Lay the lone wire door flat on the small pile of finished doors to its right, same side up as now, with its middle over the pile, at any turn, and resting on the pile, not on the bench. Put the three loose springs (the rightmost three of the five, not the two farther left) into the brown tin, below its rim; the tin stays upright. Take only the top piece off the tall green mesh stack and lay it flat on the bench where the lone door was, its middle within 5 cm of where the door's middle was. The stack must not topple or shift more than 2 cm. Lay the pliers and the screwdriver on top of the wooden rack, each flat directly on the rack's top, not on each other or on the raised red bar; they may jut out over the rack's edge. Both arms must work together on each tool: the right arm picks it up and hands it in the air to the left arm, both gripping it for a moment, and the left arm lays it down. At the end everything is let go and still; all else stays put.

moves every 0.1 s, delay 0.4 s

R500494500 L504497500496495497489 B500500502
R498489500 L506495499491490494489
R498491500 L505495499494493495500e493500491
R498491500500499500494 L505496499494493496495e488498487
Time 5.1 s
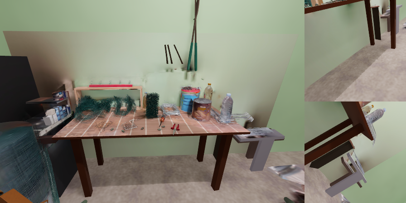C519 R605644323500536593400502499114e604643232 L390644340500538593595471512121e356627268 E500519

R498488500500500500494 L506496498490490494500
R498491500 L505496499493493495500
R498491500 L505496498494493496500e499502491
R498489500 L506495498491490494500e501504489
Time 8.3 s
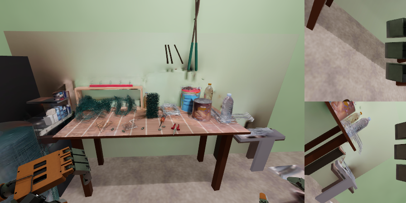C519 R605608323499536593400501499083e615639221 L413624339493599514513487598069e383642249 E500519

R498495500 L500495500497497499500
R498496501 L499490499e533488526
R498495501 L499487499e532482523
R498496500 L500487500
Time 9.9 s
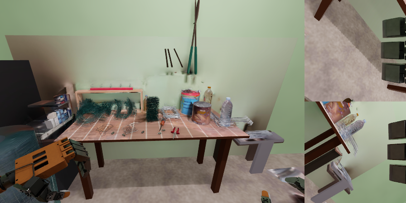C519 R612608326500536593400503499070e622641224 L422616343500600502499498600061e431626292 E500519

R498495500 L499487499
R498496500e498484502 L499488499e501485496
R498494500 L499487498
R498494500 L498487498
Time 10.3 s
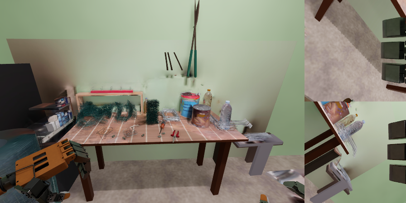C520 R608615323500536593400503499070e617644220 L418619338500600502499498600061e428629286 E500519

R498496500e497483503 L499490499e500487493
R499495500500500500495 L499489499
R498495500500499500495 L499488498
R498496500e497484502 L499488499e501485497
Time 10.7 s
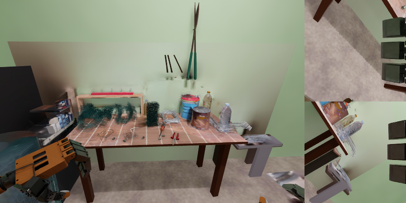C519 R608617322500536593400503499070e616643220 L418617337501600502499498600061e427627286 E500519

R498494501 L499487499
R498495501 L499488498
R498496500e496484503 L499490499e500487493
R498495500 L499490499
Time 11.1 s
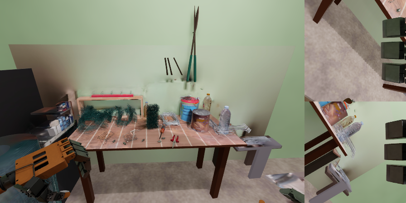C520 R608624326500536593400503499064e615647225 L418620342500600502499498600061e427630291 E500519

R498497500 L499494498
R498498500 L499495498
R498498500 L499494499
R498497500 L499493499e499491493
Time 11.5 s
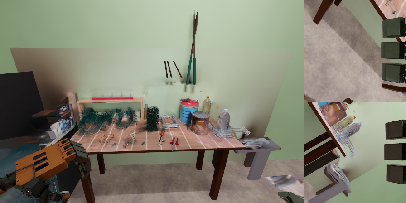C519 R608629318501536593400503500064e613648218 L418622337500600502500498600061e427632285 E500519

R498498500 L499495498
R498496500 L499495498
R498498500 L498496499
R498499500 L499496499
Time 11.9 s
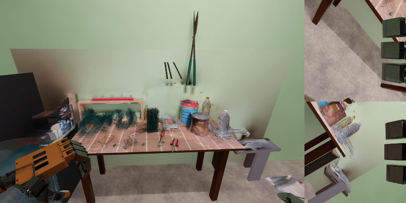C519 R610628323500536593400503499064e616645223 L420618340500600502499498600061e429628289 E500519

R498499500e497493502 L499497499e501493497
R498498500 L498497498
R498499500 L499498498
R498499500 L499498499
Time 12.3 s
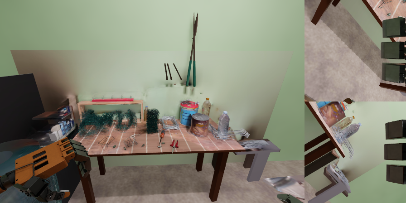C519 R613628324499536593400502499064e619644224 L423617340501600502499498600061e432627289 E500519

R498499500e497492503 L499499499e503493495
R497499500e497492503 L499499498e502494494
R498498500 L500499498
R498500501 L499500499
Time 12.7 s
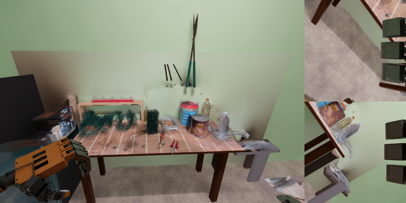C519 R609631322499536593400502498064e615646223 L419619338501600502499498600061e428629287 E500519

R498500500 L499500498
R498500500 L499500498
R498499500e497494502 L499499499e501496496
Re497494502 Le501495497
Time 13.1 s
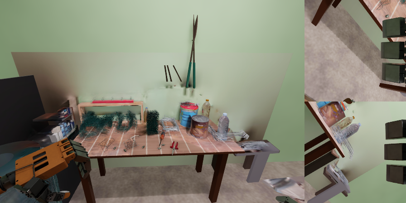C519 R603634320501536593400502500064e607648221 L414621338500600502501498600061e422631287 E500519

R499498500 L499499498
L499500498
R499499500 L499500499
L499499499
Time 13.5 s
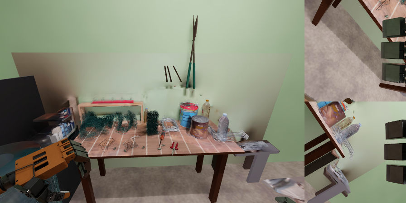C519 R603635320501536593400503500064e607648221 L414621338500600502500498600061e422631287 E500519

Re498494503 Le500497495
Re498494502 L499502498e501498493
R500498500 L499502498
L499502499
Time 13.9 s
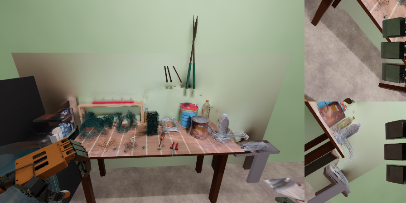C519 R603635320501536593400503500064e607648221 L414620338501600502501498600061e422631287 E500519

L499502499
L499502499
hold
hold
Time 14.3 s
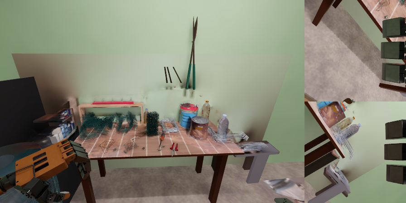C519 R607633323500536593400502499064e612645224 L418618339500600502499498600061e427628287 E500519

hold
hold
B505501500
B510501500
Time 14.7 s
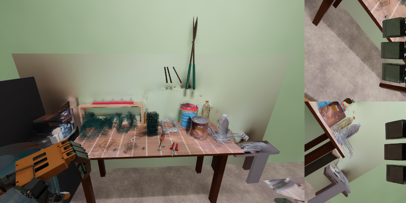C519 R607633323500537593400503499064e612645225 L418618339500600501499499600061e427628288 E500519

B515501500
B518502500
B519502500
B519503500
B519503500
B519503500
B520503500
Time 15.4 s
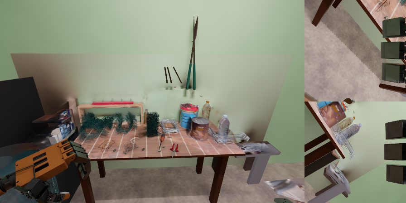C519 R609633317501537593400503500064e613644219 L420618336500600501500499600061e429627284 E500519

B520503500
B520503500
B520503500
B519503500
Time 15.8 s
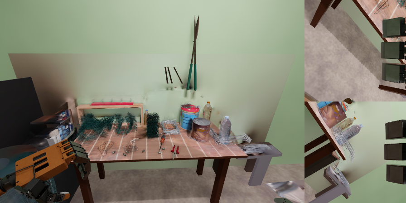C519 R606635322500537593400503499064e610646224 L417620339500600501499499600061e426629287 E500519

B519502500
B519502500
B519502500
B519503500
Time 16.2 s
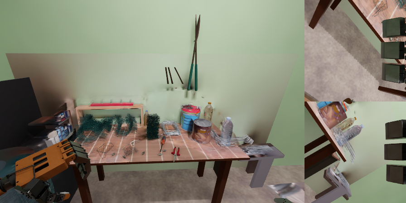C519 R608634320500537593400503499064e612645221 L418619337500600501499499600061e427629284 E500519

B520503500
B520503500
B520503500
B520503500
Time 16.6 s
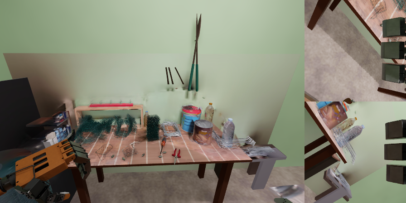C519 R606635322500537593400503499064e609646224 L416620339500600501500499600061e425630287 E500519

B519503500
B519503500
B519503500
B519503500
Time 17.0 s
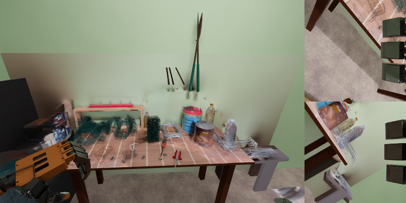C519 R606634320501537593400503500064e609645222 L417619339500600501501499600061e425628287 E500519

B519503500
B519503500
B519503500
B520503500
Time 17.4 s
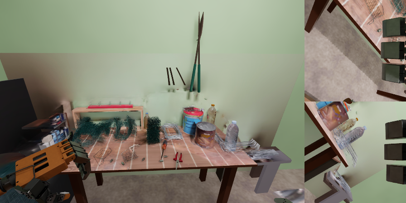C518 R608634325499537593400503498064e614645227 L419619339500600501498499600061e429629287 E500519

B520503500
B520503500
B520503500
B519503500
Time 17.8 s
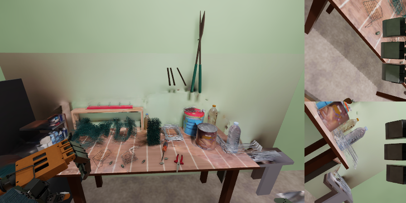C519 R607634323498537593400503497064e613646225 L418620337500600501498499600061e428629285 E500519

B519502500
B519502500
B519502500
B519503500
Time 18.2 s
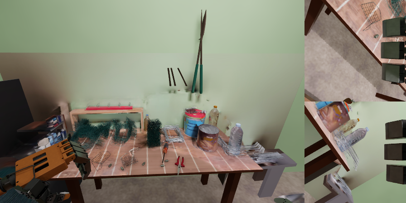C519 R606634321501537593400503500064e609646223 L417620340500600501500499600061e425629287 E500519

B519503500
B519503500
B520503500
B520503500
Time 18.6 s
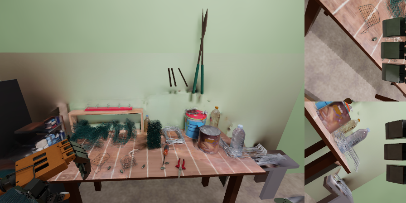C518 R608634322499537593400503498064e613645224 L419619338500600501499499600061e428629286 E500519

B520503500
B520503500
B519503500
B519503500
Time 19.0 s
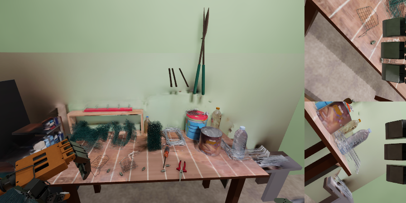C518 R609633322500537593400503499064e613644223 L420618339500600501500499600061e429627287 E500519

B519503500
B519503500
B519503500
B519503500
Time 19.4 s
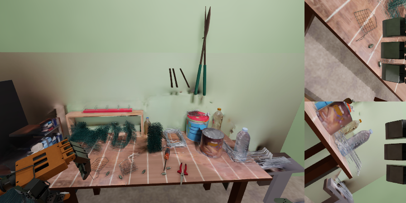C519 R608634323500537593400503499064e612645225 L418619340500600501499499600061e427628288 E500519

B520503500
B520503500
B520503500
B520503500
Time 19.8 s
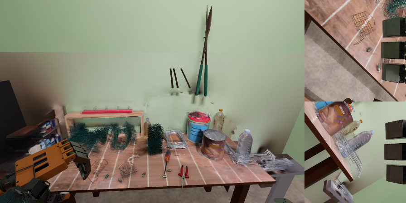C519 R609639320500537593400503499064e613650222 L420624337500600501499499600061e429634285 E500519

B519503500
B519503500
B519502500
B519502500
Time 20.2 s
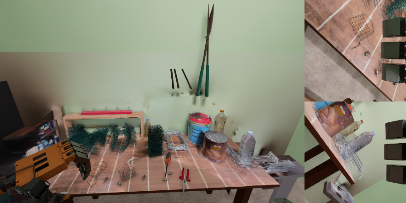C519 R608633322500537593400503499064e612645223 L419619339500600501500499600061e428628287 E500519

B519502500
B519503500
B519503500
B520503500
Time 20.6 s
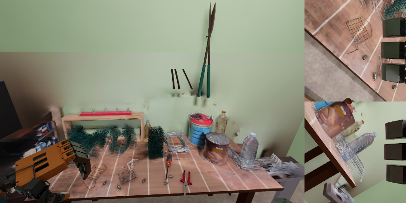C519 R609634328498537593400503497064e615645230 L420619342500600501497499600061e430628290 E500519

B520503500
B520503500
B520503500
B519503500
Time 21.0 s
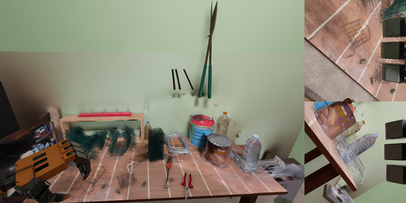C519 R608635324500537593400503499064e612646226 L418620341500600501499499600061e427630288 E500519

B519503500
B519503500
B519503500
B519503500
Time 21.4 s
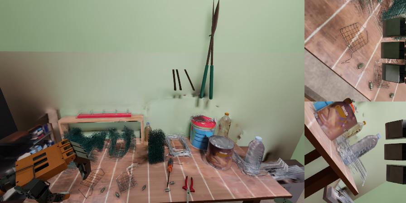C519 R608636323499537593400503498064e613647225 L419621339500600501498499600061e428630287 E500519

B519503500
B519503500
B520503500
B520503500
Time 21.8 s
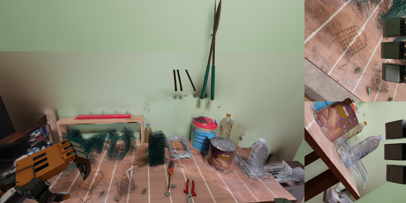C519 R609635322500537593400503499064e613646224 L419620338500600501499499600061e429629286 E500519

B520503500
B520503500
B519503500
B519503500
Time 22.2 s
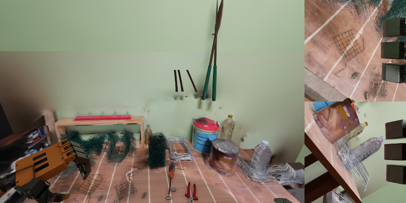C519 R607634318500537593400503498064e612645220 L418619335500600501499499600061e427629283 E500519

B519503500
B519502500
B519502500
B519502500
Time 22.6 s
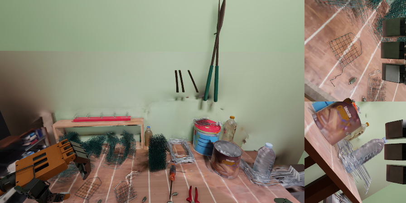C519 R607630321500537593400503499064e612641223 L418615338500600501499499600061e427624286 E500519

B520503500
B520503500
B520503500
B515503500
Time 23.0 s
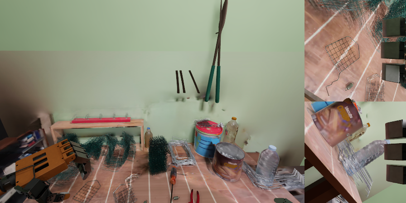C519 R606632324500537593400503499064e611643226 L417617340500600501499499600061e426626288 E500519

B509502500
hold
hold
hold
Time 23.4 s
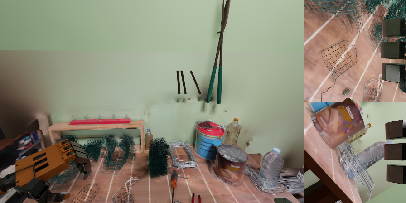C518 R608634324498537593400503497064e614645226 L418619338500600501498499600061e428629286 E500519

hold
E500620
E500620
E500573
E500518
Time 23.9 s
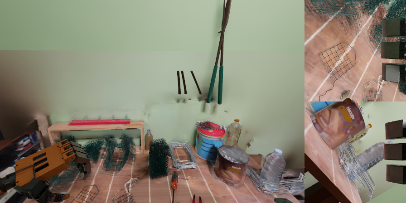C518 R608634324498537593400503497064e614645226 L418619338500600501498499600061e428629286 E500522

hold
hold
R500500501499500501500e500499498
R501502505495498502500e503498494
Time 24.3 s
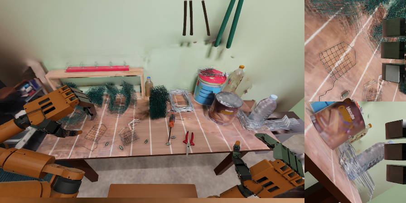C543 R607627320499537593400503498064e612639222 L418613336500600501499499600061e427622284 E500543

R501505509491496504500e507496487
R499507511488493506500e509494482
R495507512486490507500e512491477
R490506511485488507500e513489475
R484502509486486507500e514488474
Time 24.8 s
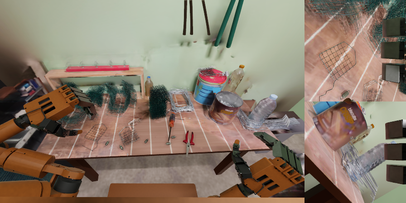C543 R607627322496540591400500496064e613638220 L418613336500600501499499600061e427622284 E500543

R479498506487485507500e514486474
R476494502489484507500e514485476
R474491499491484506500e513485478
R475489497493486504500e511487482
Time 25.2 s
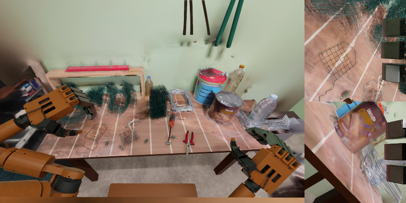C543 R604630327478556579403488481064e618634211 L418613336500600501499499600061e427622284 E500543

R479489496495489503500e509490487
R487493497497493502500e505493492
R495497499499497500500e502497496
hold
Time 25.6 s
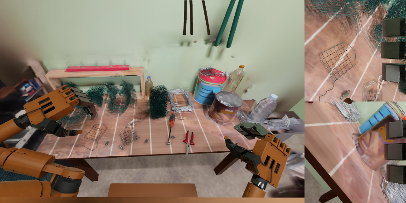C543 R593627328456564563411475462064e623629202 L418613336500600501499499600061e427622284 E500543

hold
hold
hold
R499500501e499500500
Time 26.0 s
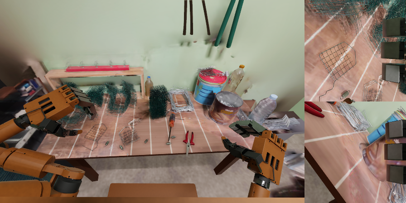C543 R589624327449565556415472456064e625627199 L418613336500600501499499600061e427622284 E500543

R496502504499498499500e501501502
R491505509498496498500e504501506
R487508514497493496500e505503510
R484509518496491495500e507503512
R481510520496490494500e508504516
R479512522496488493500e509504519
R477513523495487492500e511504521
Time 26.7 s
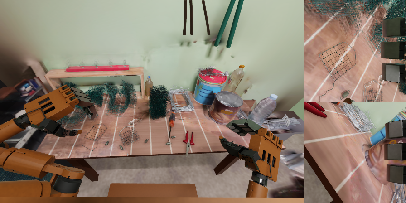C543 R587626328449567554416472454064e626627199 L418613336500600501499499600061e427622284 E500543

R475513523495486491500e511504523
R474513522495484490500e512503524
R475513521495483489500e513501526
R476512519496483489500e514500528
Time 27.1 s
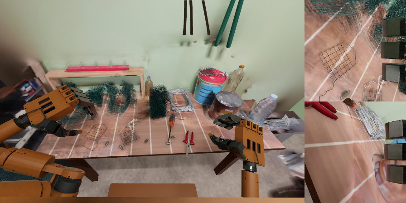C543 R577631338448576539423477441064e630629207 L418613336500600501499499600061e427622284 E500543

R478510516496482488500e514499528
R480508513497481488500e514498528
R482506510498481488500e514496529
R485505507498482487500e514495529
